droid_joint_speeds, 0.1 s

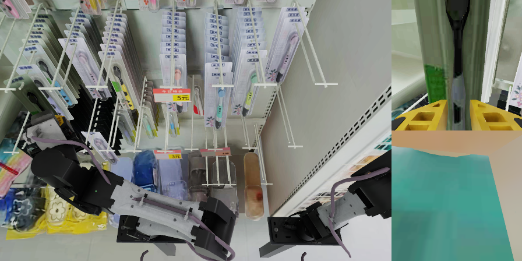R joints -65 91 94 -60 -47 -47, 270 -508 789, 83 -1 -56, -3 -100 -2, 94. L joints 73 37 36 1 44 1, 182 437 821, 87 49 -1, 49 -87 -2, 18. Camera -151 80 1371, 49 2 -87, 1 -100 -2

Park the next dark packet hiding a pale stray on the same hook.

[0.00, 0.00, 0.00, 0.00, 0.00, 0.00, 0.00, -0.22, 0.05, 0.03, -0.01, -0.25, -0.05, 1.00]
